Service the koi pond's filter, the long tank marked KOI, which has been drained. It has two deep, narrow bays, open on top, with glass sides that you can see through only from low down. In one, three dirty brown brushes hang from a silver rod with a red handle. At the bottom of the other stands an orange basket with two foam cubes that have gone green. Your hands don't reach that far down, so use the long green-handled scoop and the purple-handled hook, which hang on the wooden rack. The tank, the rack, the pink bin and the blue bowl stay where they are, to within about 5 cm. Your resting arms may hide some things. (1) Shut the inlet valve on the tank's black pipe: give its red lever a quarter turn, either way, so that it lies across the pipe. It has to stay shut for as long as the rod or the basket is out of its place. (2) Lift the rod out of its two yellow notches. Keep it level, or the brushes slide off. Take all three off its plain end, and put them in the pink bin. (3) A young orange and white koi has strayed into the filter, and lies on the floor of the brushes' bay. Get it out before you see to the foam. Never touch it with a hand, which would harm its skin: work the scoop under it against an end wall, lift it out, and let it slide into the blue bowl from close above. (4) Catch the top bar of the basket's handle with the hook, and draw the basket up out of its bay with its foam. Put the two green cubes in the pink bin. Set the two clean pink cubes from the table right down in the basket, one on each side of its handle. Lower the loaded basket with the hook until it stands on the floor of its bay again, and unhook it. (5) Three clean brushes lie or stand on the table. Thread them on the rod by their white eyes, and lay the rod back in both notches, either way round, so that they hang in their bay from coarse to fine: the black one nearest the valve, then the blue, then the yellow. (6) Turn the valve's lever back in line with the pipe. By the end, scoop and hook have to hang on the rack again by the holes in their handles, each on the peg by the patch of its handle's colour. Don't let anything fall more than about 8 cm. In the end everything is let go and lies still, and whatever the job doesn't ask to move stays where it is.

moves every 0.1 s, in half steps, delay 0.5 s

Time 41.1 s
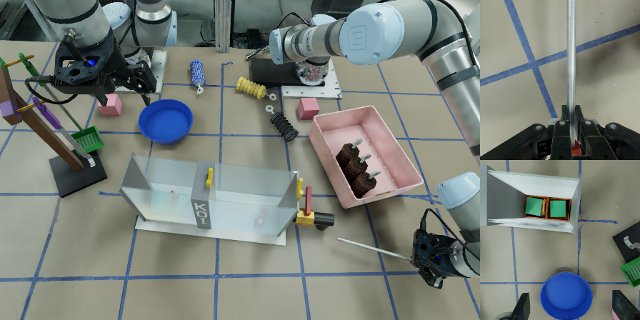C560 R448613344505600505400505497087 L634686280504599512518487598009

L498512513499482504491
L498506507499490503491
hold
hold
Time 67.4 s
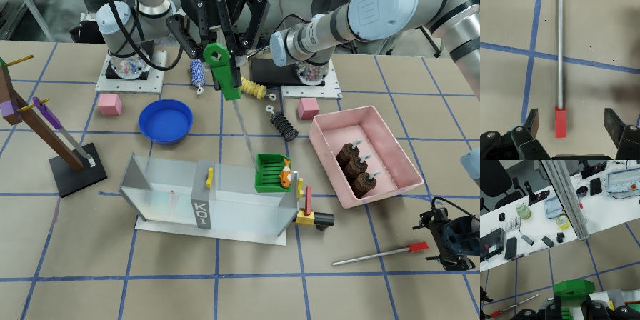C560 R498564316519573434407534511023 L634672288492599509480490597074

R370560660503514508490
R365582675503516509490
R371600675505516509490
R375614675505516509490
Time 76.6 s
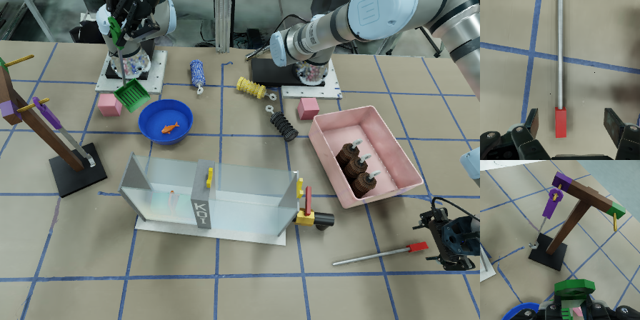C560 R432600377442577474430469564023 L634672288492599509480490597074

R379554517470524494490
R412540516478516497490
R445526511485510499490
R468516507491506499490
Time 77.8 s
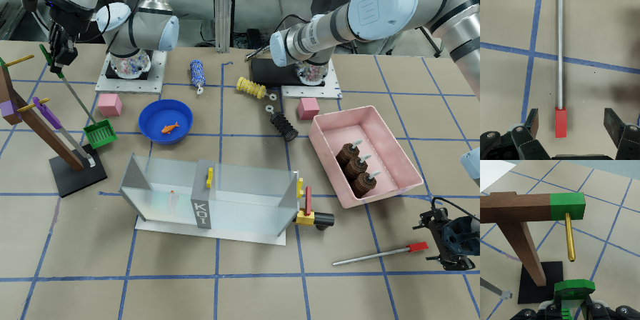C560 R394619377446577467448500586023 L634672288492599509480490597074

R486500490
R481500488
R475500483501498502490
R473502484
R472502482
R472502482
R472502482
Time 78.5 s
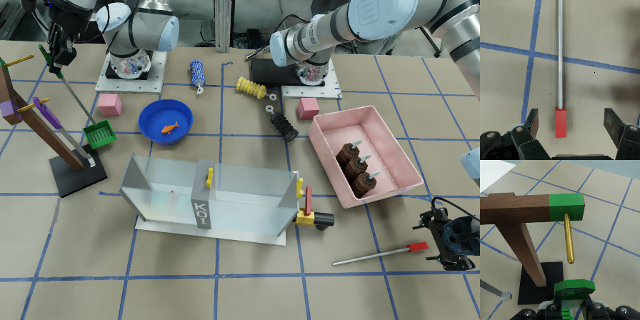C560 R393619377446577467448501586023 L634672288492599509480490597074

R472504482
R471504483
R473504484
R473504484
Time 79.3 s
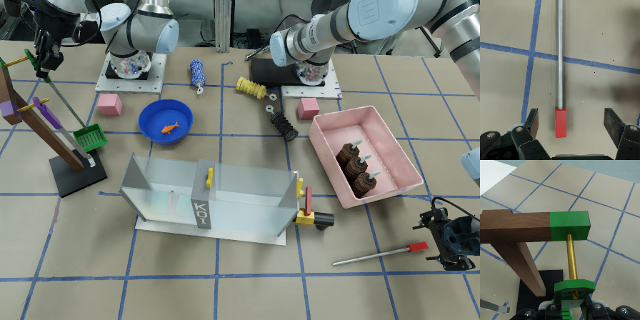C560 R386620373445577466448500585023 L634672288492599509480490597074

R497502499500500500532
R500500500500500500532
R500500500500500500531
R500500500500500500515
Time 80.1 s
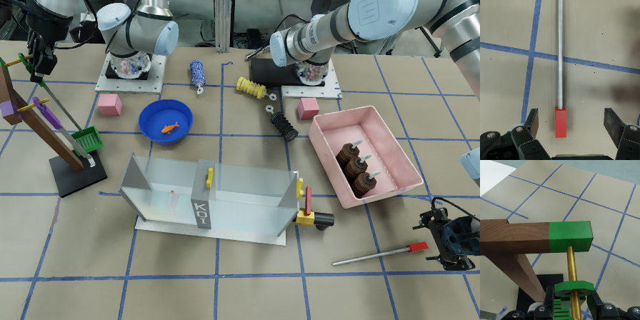C560 R383620371445577466448500585055 L634672288492599509480490597074

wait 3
R510488505
R519474510
R529450517
R538430523
R543408519499500503500
R547392513498500505500
R552390486491502516500
R557392459485502524500
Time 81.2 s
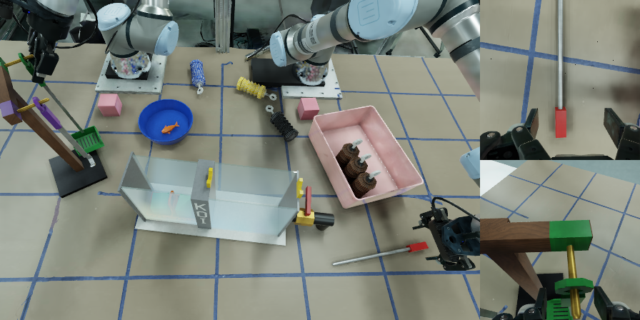C560 R385619372446577466448500585055 L634672288492599509480490597074

R559404439482502532500
R558414424478502535500
R552430431479502531500
R543444440482502528500
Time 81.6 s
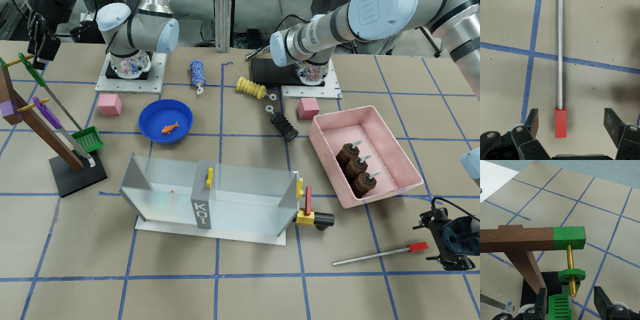C560 R390608374445576466448500585055 L634672288492599509480490597074

R530462460487500517500
R519476474491500512500
R510486486496500506500
R506492492
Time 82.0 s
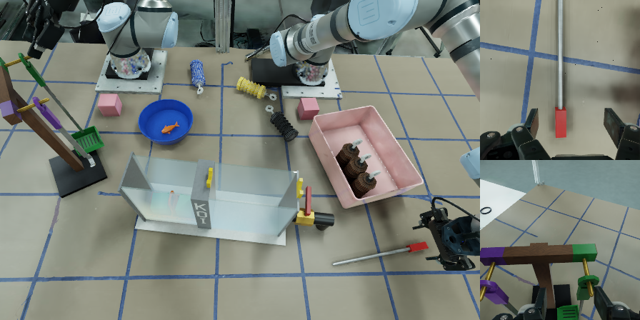C560 R396597366435565461448499586055 L634672288492599509480490597074

R502496495
hold
hold
hold
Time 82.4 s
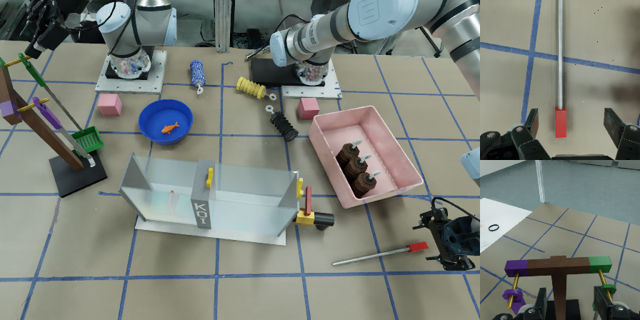C560 R400592362430559458449500586055 L634672288492599509480490597074

hold
R515522476
R544576425
R578634384
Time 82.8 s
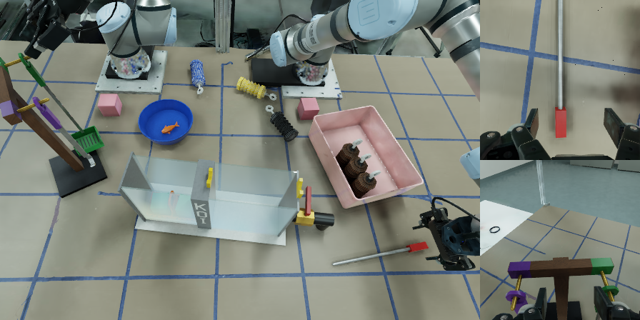C560 R400592361430558458449500586055 L634672288492599509480490597074

R586654376
R572628403
R548588438
R527550467
R514524485
R506512494
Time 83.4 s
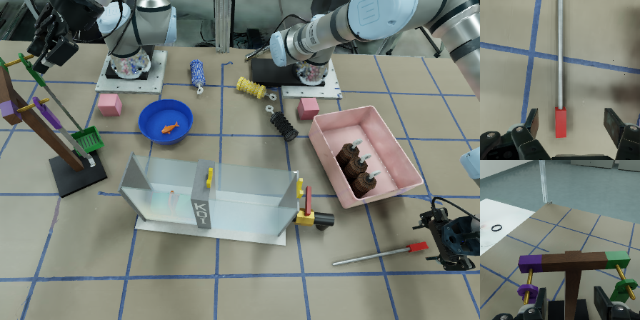C560 R406602352430558458449500586055 L634672288492599509480490597074

R503504497
hold
hold
hold
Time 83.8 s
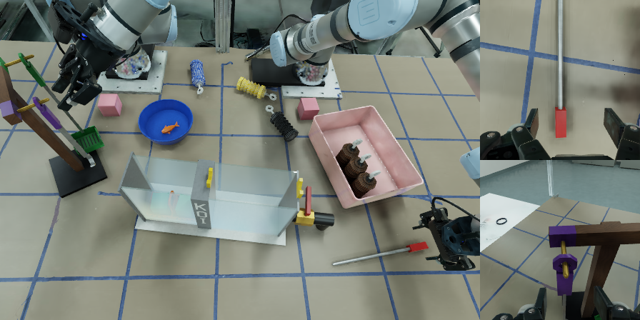C560 R412612345430558458449500586055 L634672288492599509480490597074

R492508494
R482514491
R482514491
R477522489
R474524486
R479520488
R477522489
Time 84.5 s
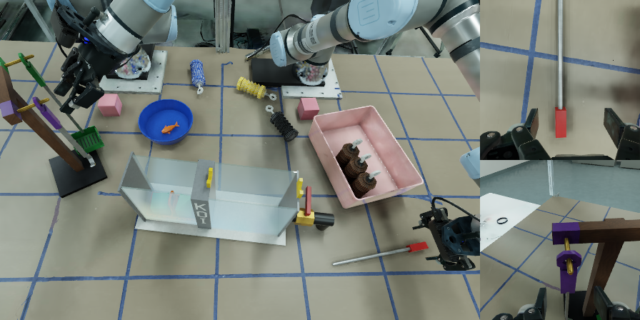C560 R412613344430558458449500586055 L634672288492599509480490597074

R477522489
R474524488
R472526487
R472524487
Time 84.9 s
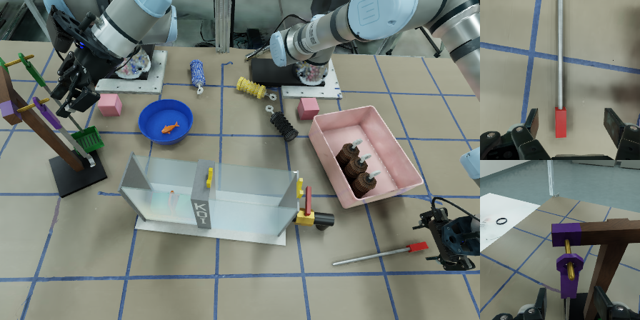C560 R409615342430558458449500586055 L634672288492599509480490597074

R474524486
R480518490500502500460
R487514492500502500460
R492510496500500500460
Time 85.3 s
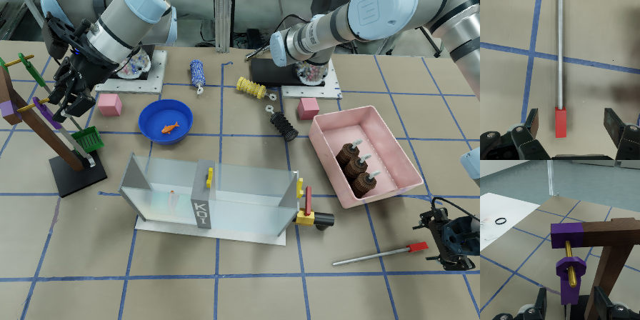C560 R406617341430558458449500586055 L634672288492599509480490597074

R495506498
R496504499500500500460
R498504501500500500469
R498504501500500500477
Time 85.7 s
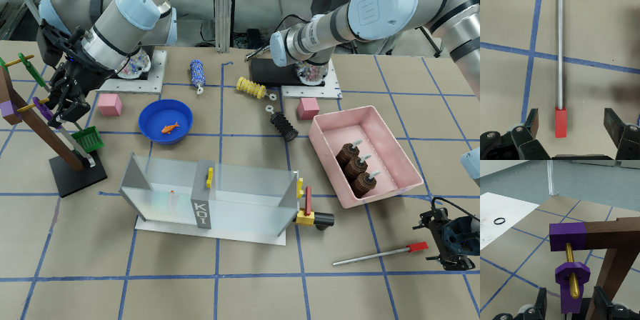C560 R403619339430558458449500586055 L634672288492599509480490597074

R498504501500500500477
R498504501502500499477
R499502503
R499504503
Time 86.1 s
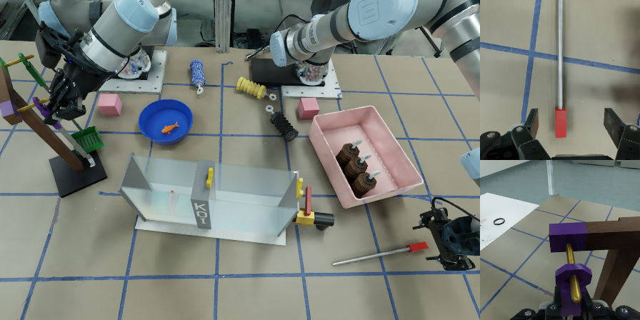C560 R403620339430558458449501586023 L634672288492599509480490597074

hold
hold
R504500505
R509498507
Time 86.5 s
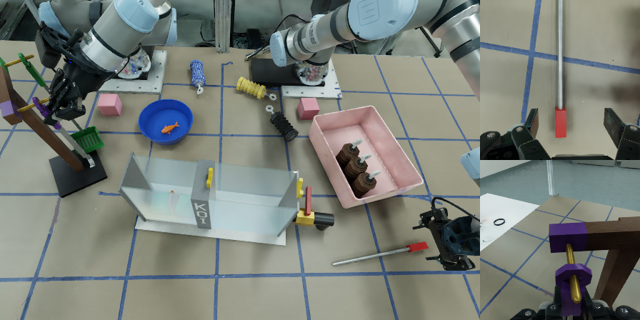C560 R403620339430557458449501586023 L634672288492599509480490597074

R517498513
R525496517
R530496519
R533496520
R533496520
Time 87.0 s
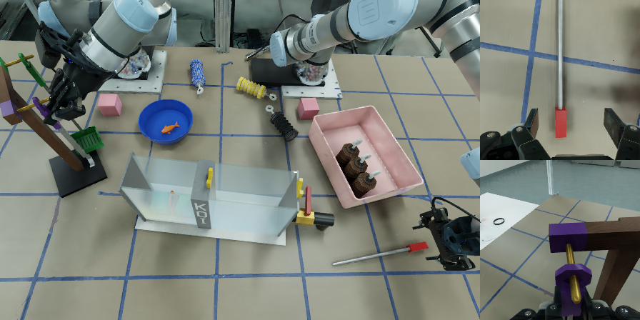C560 R403620339430558458449500586023 L634672288492599509480490597074

R534496520
R535496522
R533494522
R538476525
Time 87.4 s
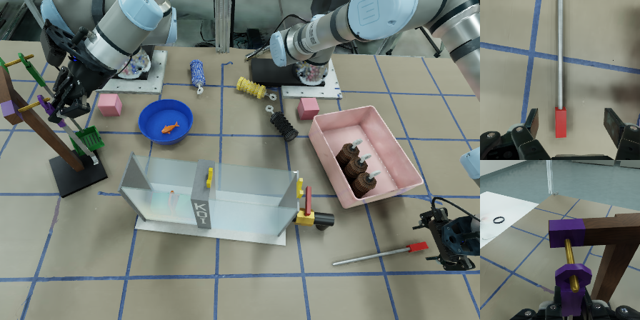C560 R406619341430558459449500586023 L634672288492599509480490597074

R543460525
R550440514498488501490
R551426501498478501490
R556412484498462501490
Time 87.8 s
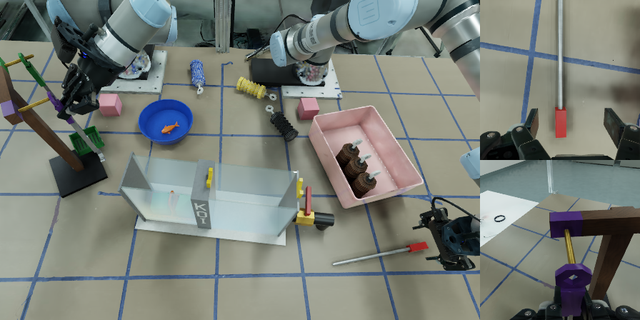C560 R410619343430558459449500586023 L634672288492599509480490597074

R560402471500452500490
R563394461500442500490
R564390454500438500490
R566386451501436502490
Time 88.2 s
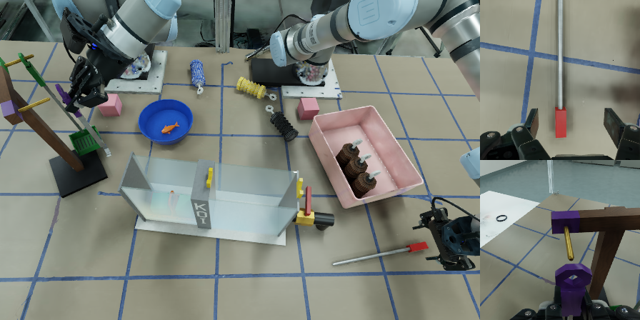C560 R415614345431558457447500585023 L634672288492599509480490597074

R565386450499434503490
R562390453499438503490
R558396454498440501490
R549414464498452501490
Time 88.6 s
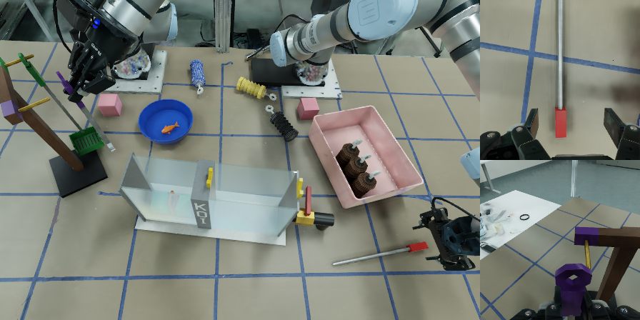C560 R423603342441558444431500573023 L634672288492599509480490597074

R539430471498460501490
R525452481498474501490
R515470488500484500490
R508482493500492500490
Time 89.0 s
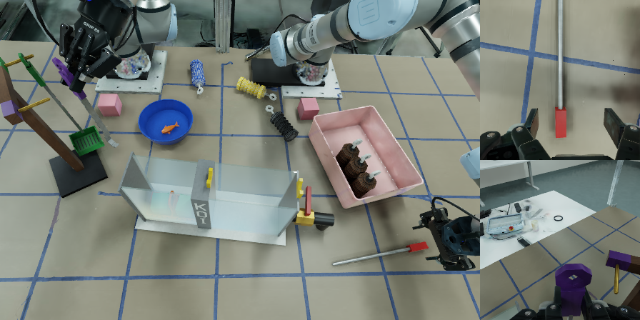C560 R430590336457558431415500552023 L634672288492599509480490597074

R503490497
R502496499
hold
hold
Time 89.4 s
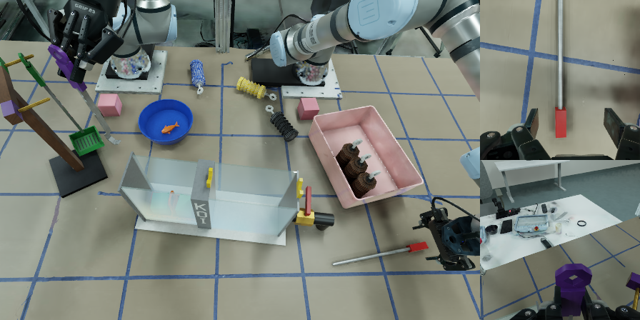C560 R435582332468558425408500539023 L634672288492599509480490597074

hold
R544494463500482500490
R631484397500452500490
R677480363500436500490
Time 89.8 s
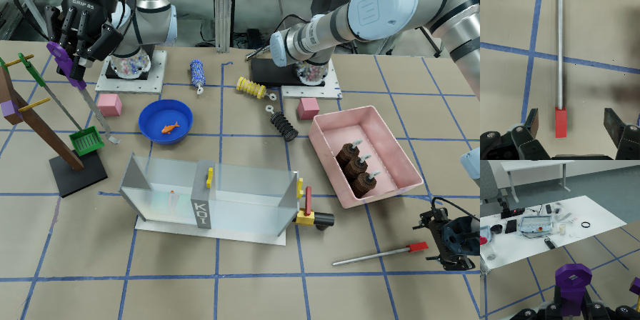C560 R435581332470558424407500537023 L634672288492599509480490597074

R659482378498442501490
R616488414498458501490
R567492451498476501490
R534496477500488500490
R518498490
R509500495
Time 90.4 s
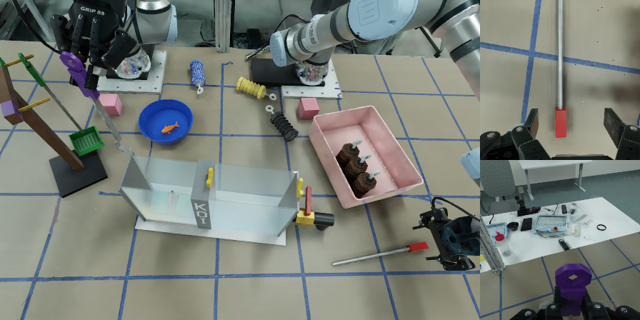C560 R449579321484558420402500520023 L634672288492599509480490597074

R504500499
R502502499
hold
hold
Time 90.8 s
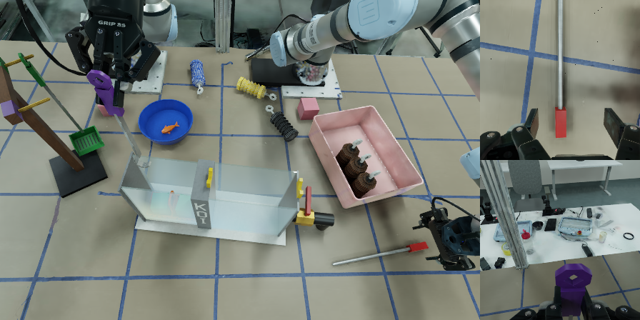C560 R457578315492557418400500510023 L634672288492599509480490597074

R502522495
R505576490
R504642488
R504700492497500499490
R501722504
R498696511
R496642514
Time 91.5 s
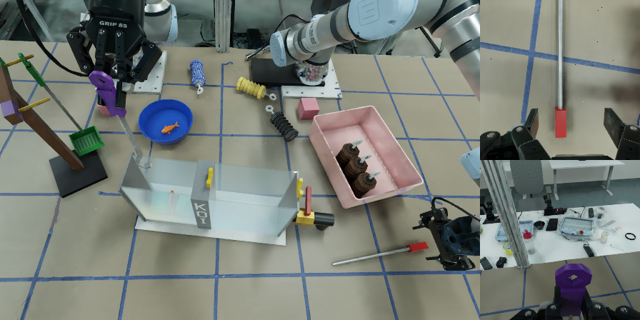C560 R458580315492558419400500510023 L634672288492599509480490597074

R498588511
R498548507
R499524503
R499512503
